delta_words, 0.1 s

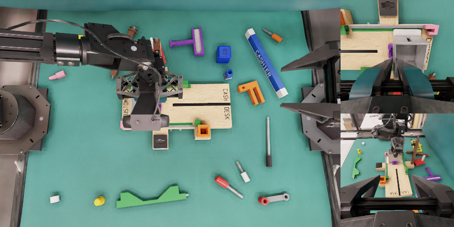R 226 426 147, -93 37 8, 8 -1 100, 62. L -46 585 165, 2 99 -13, -100 2 0, 4. Camera 673, 0 98 22, 100 0 0

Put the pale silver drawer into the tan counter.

R right 0 tipaway 0 L right 1 away 6 tipaway 1 close 4
